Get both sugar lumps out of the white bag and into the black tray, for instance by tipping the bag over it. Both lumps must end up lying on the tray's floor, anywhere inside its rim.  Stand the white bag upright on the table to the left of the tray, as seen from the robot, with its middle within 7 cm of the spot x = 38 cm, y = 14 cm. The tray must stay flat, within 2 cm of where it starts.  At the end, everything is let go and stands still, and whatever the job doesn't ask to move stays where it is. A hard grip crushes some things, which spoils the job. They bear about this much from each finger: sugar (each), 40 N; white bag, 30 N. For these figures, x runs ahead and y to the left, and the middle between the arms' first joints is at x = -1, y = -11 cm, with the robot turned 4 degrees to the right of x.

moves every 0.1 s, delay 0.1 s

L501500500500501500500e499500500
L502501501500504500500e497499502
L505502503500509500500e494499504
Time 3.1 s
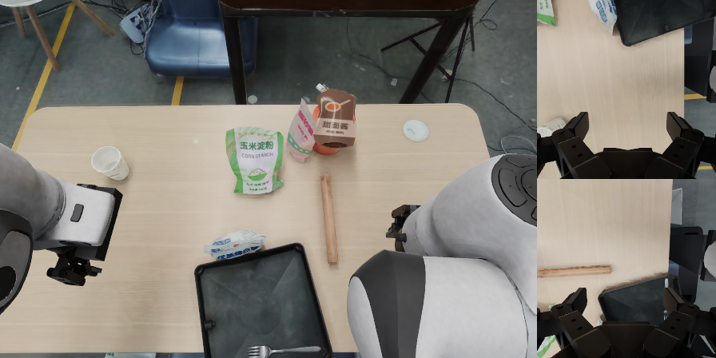C566 R548643273500600500495500400085e539558154 L426643283500600501489501401085e415558164

L508503505501515500500e490497507
L511505507501521500500e486496511
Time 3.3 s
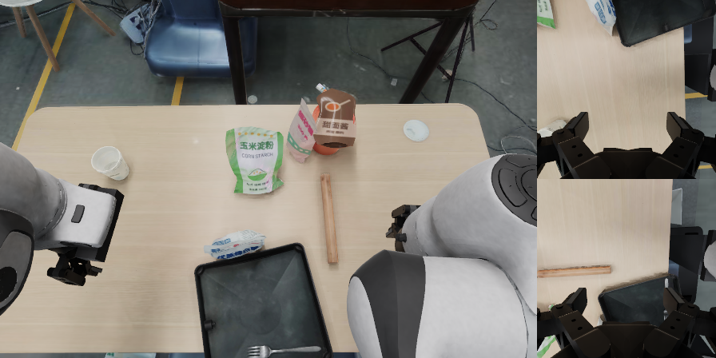C566 R548643273500600500495500400085e539558154 L427642283500600502484502401085e414558165

L513508509501526500500e482495515
L515511510500531501500e480493520
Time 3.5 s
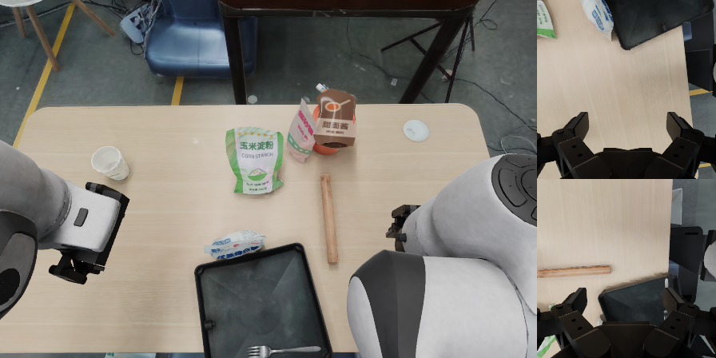C566 R548643273500600500495500400085e539558154 L429642284501600503476503403085e412558165

L517514512500536502500e479492525
L520516513501540502500e479491529
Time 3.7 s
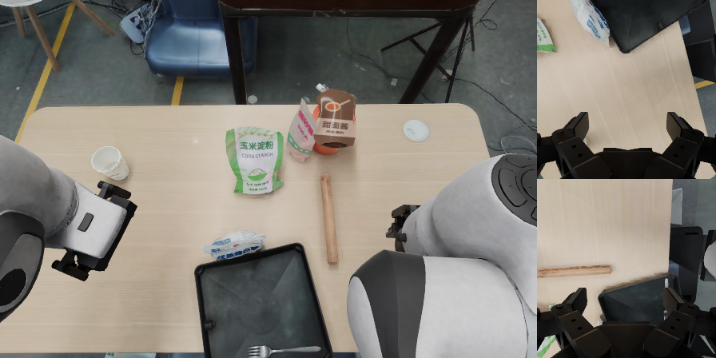C566 R548643273500600500495500400085e539558154 L431643285501600503461504408085e409558167

L523517514501543503500e480491532
L525518514501546503500e481491534
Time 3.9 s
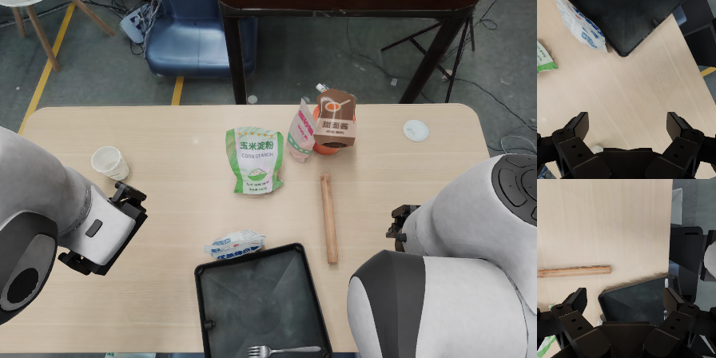C566 R548643273500600500495500400085e539558154 L435645287502600504444504417085e406557170

L527519513501549503500e483492537
L529520513501551504500e485492539
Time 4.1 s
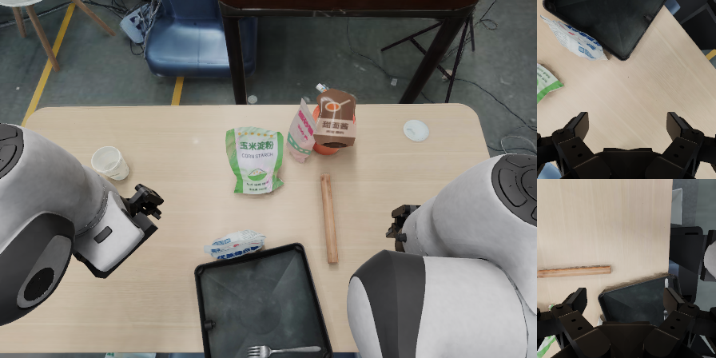C566 R548643273500600500495500400085e539558154 L439647288502600505426505433085e403556173

L531521513502552504500e488492541
L533522512502553505500e491493542
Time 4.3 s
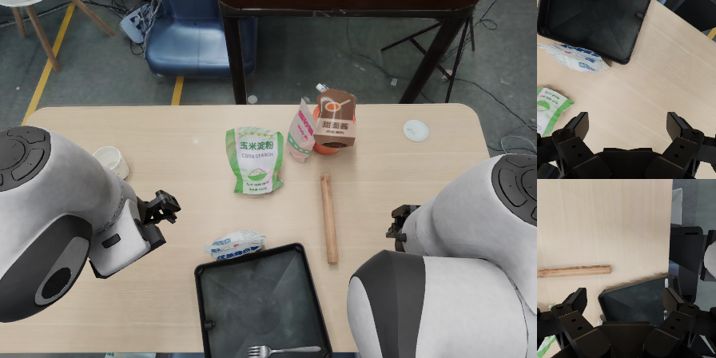C566 R548643273500600500495500400085e539558154 L444649289502600506412505453085e400555178

L534522511502554506500e495493543
L535523510502554506500e499493543
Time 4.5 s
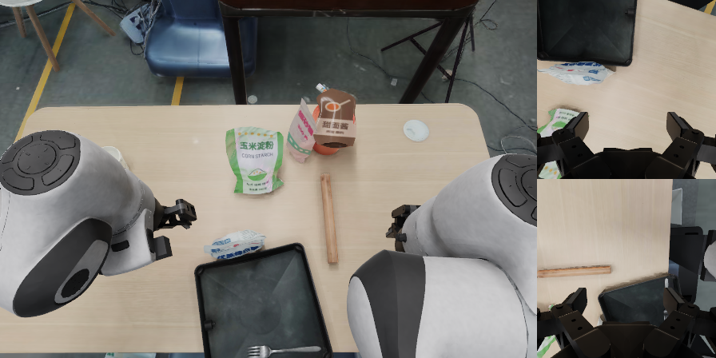C566 R548643273500600500495500400085e539558154 L450653291503600507401504485085e398554184

L535523509502554506500e503494542
L535523508503554507500e507494540
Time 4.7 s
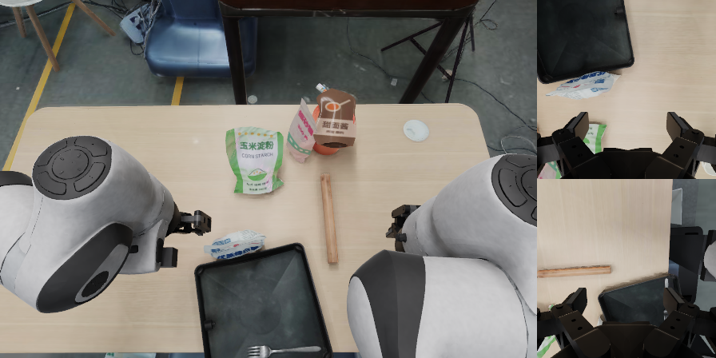C566 R548643273500600500495500400085e539558154 L456656291503600507401502512085e397554189

L534523506503552507500e510495538
L533522505503551507500e512496536
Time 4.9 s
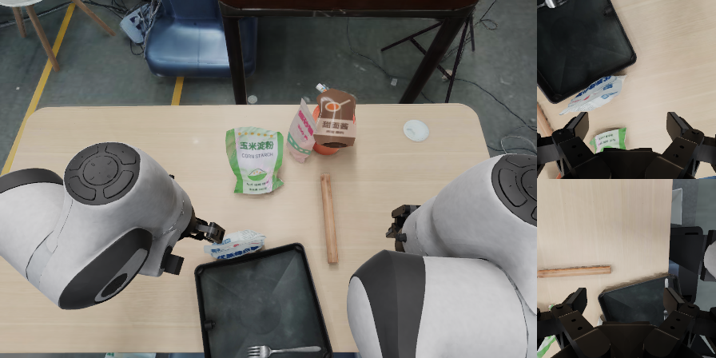C566 R548643273500600500495500400085e539558154 L460658291502600508405500532085e397553193

L532521504503548507500e514496534
L530520504503546507500e515497531
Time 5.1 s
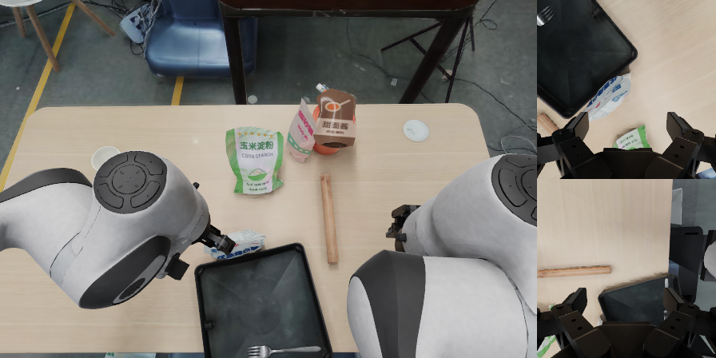C566 R548643273500600500495500400085e539558154 L466661291502600509416497555085e398553198

L528519503504543507500e516497527
L525518502504539507500e517498524
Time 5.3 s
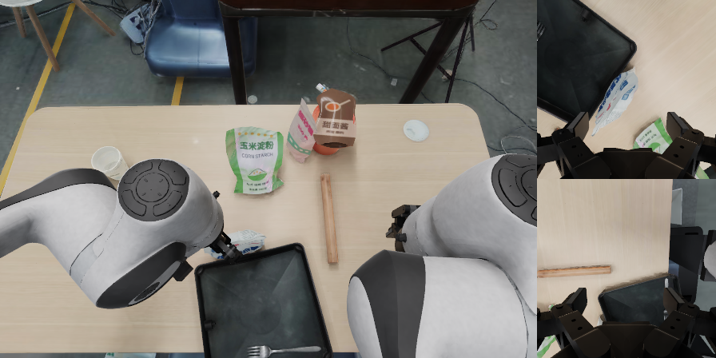C566 R548643273500600500495500400085e539558154 L470663291502599510431494572085e399553201

L522516502504535507500e517498521
L519514502503531506500e516498518
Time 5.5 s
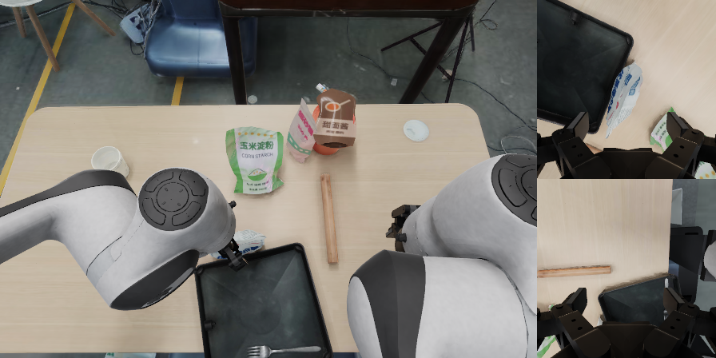C566 R548643273500600500495500400085e539558154 L475666290502599511446491584085e400552204

L515512503503526505500e515499515
L511510504502520505500e513499512
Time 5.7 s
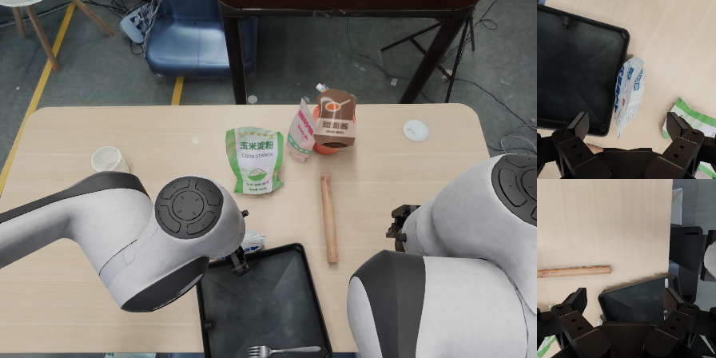C566 R548643273500600500495500400085e539558154 L478667289502599512462489592085e402552207

L507507505502514504500e511499509
L503505505502509503500e509499506
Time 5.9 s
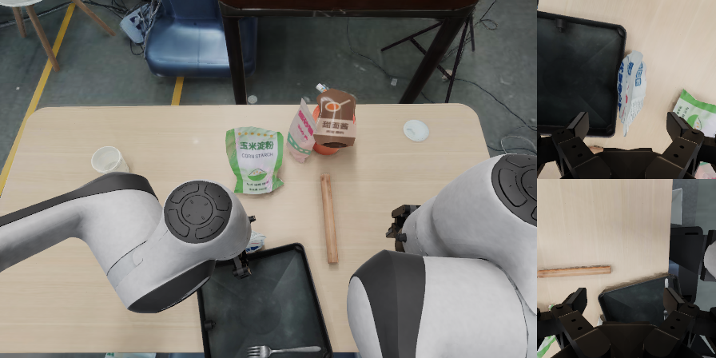C566 R548643273500600500495500400085e539558154 L479668289501599513468489594085e403552208

L501504506502506502500
L500504506502504502500
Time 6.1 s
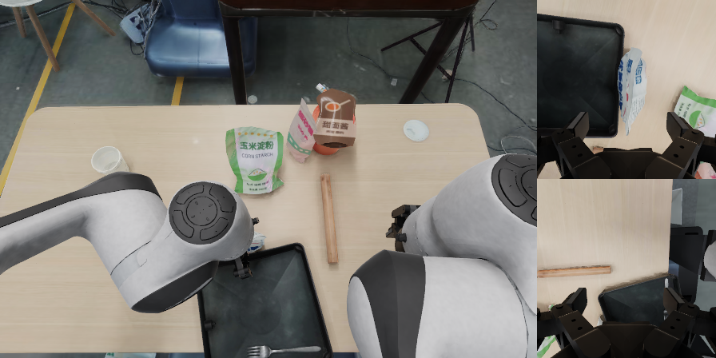C566 R548643273500600500495500400085e539558154 L480668289501599513472488595085e403552208

L499504505501503502500
L499504505501502502500
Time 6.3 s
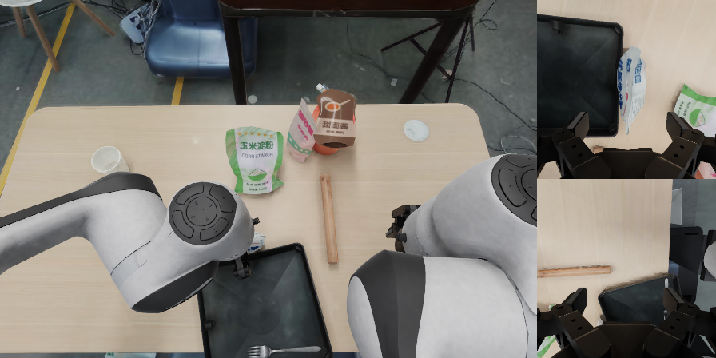C566 R548643273500600500495500400085e539558154 L480668289502599513472488595085e403552208

L499503504
L500502503
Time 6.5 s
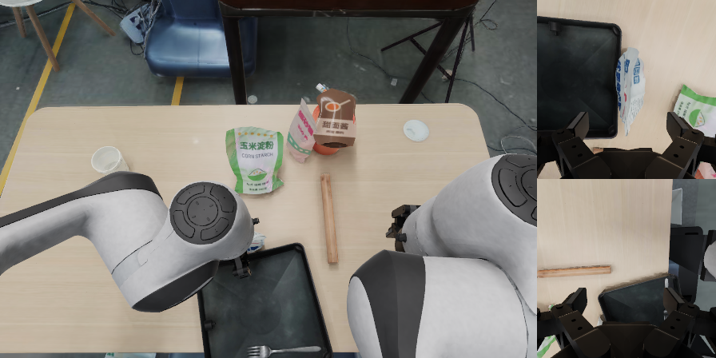C566 R548643273500600500495500400085e539558154 L480669290501599514474487596085e404552209

L501501502
hold
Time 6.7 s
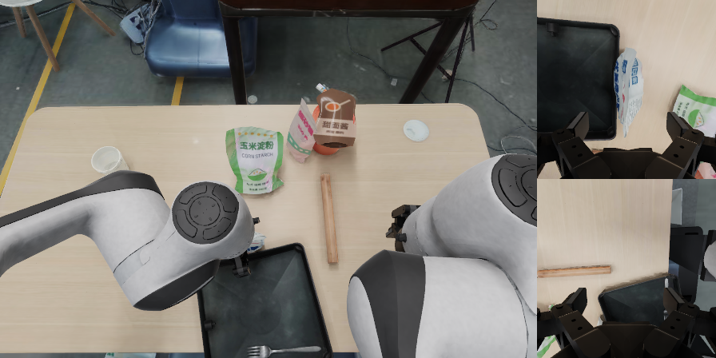C566 R548643273500600500495500400085e539558154 L480669290500599514474487596085e405552209

hold
hold
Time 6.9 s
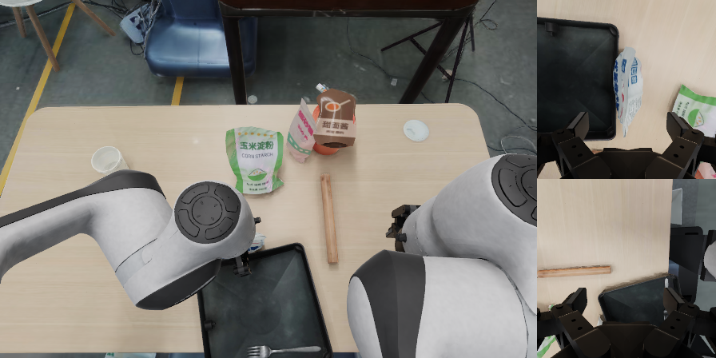C566 R548643273500600500495500400085e539558154 L480669291500599514474486596085e405552209

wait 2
L491509498500501500500
L482517497
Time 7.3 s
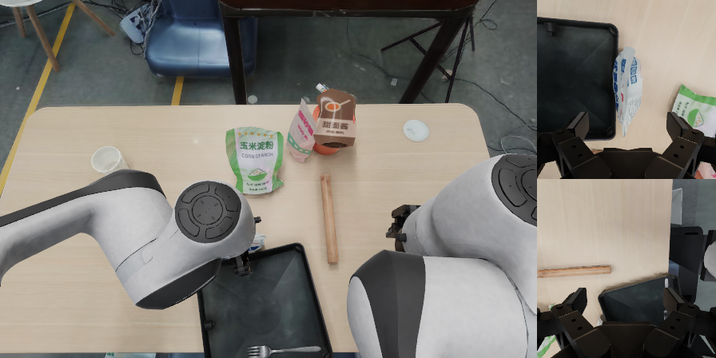C566 R548643273500600500495500400085e539558154 L480669291500599514474486596085e405552209

L477528496
L474535494499502500500
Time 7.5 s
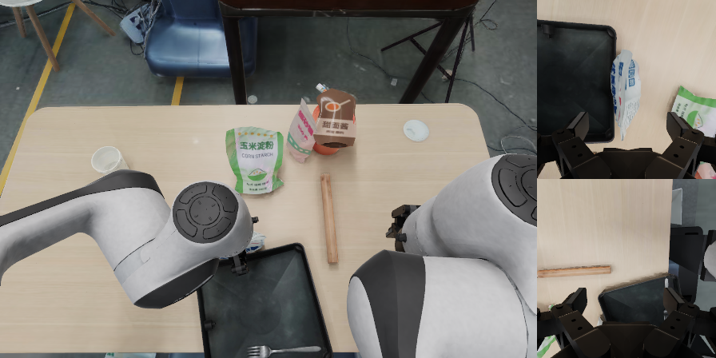C566 R548643273500600500495500400085e539558154 L478671291500599515475486596085e405552210

L477539495e505501511
L481538497e510501513
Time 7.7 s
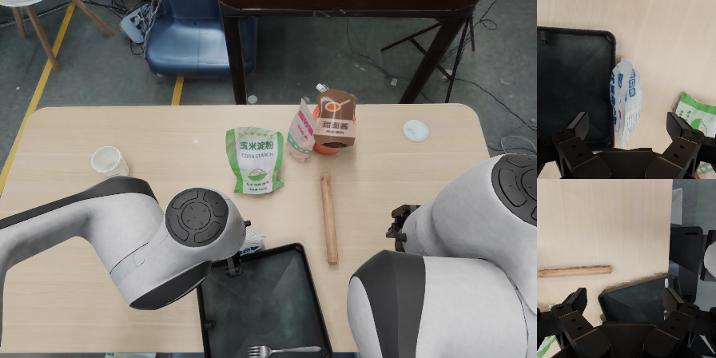C566 R548643273500600500495500400085e539558154 L474677291499599514476486596085e406552211

L488531497
L494526496
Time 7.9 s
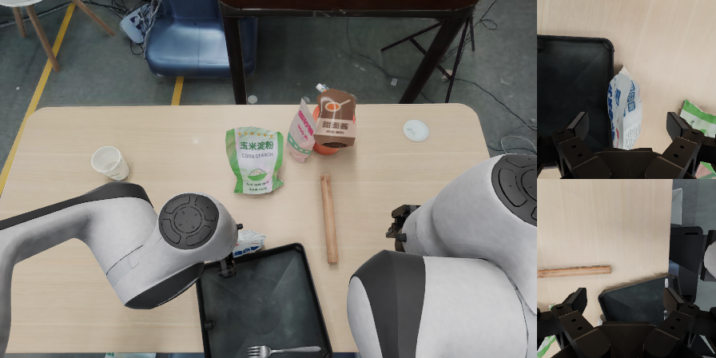C566 R548643273500600500495500400085e539558154 L471682291500599514476486596085e407552213

L498523496
L499521497
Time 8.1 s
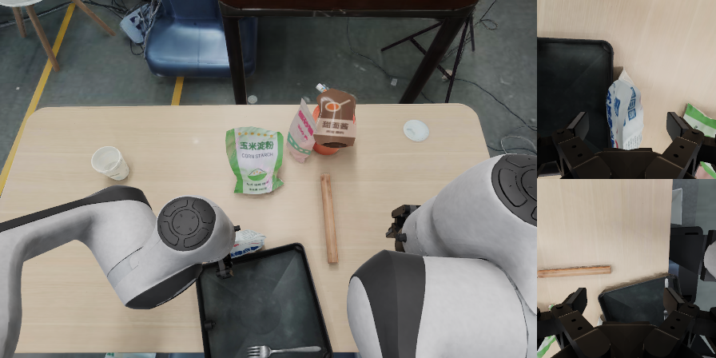C566 R548643273500600500495500400085e539558154 L471684292500599514476486596085e409552214

L499519496e514501509
L499517496e511501509
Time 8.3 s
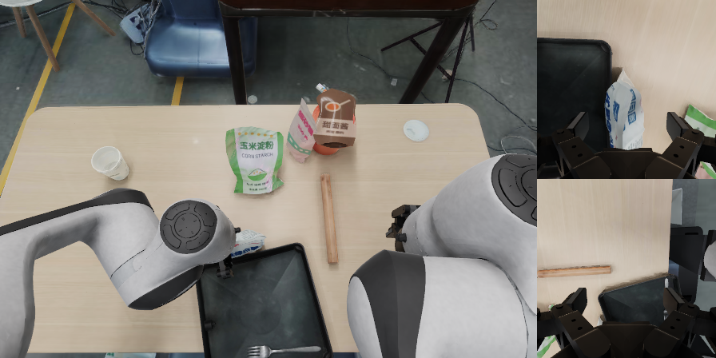C566 R548643273500600500495500400085e539558154 L470687292499599515477485596085e412552215

L499515496
L499513496
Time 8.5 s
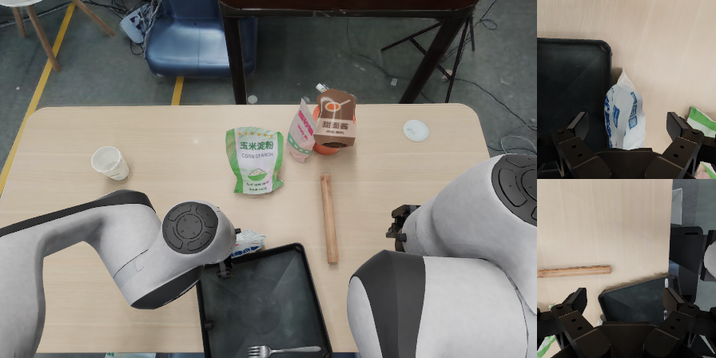C566 R548643273500600500495500400085e539558154 L470690292499599514477486596085e414552217

L499513496
L500512495
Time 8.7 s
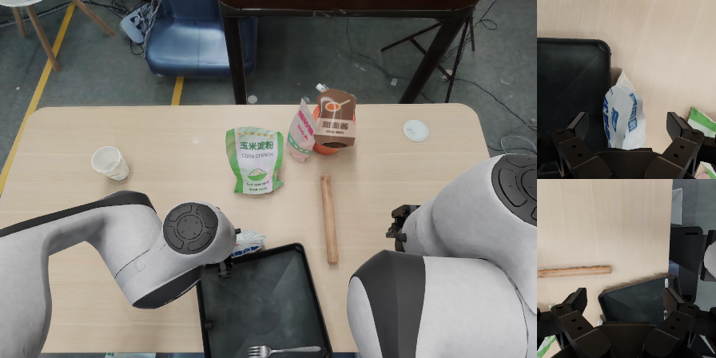C566 R548643273500600500495500400085e539558154 L470690292499599515477485596085e415552217

L500511493
L500508492e503501503
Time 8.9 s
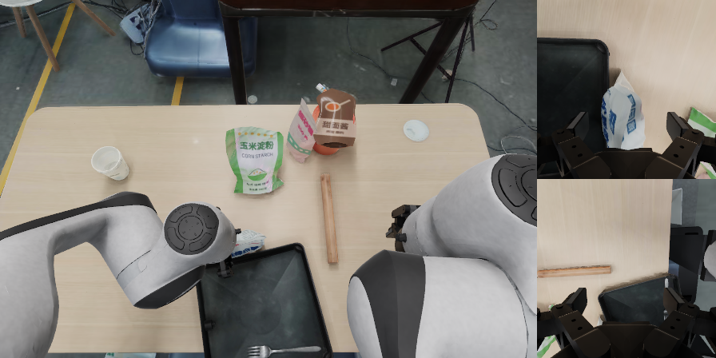C566 R548643273500600500495500400085e539558154 L470691293499599515478485596085e417552218

L500507492e499501502
L500505492
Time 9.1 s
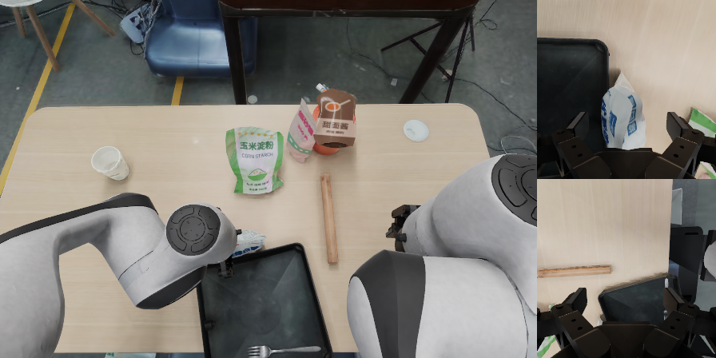C566 R548643273500600500495500400085e539558154 L470692293499599515478485596085e418552218

L500504493
L500503493
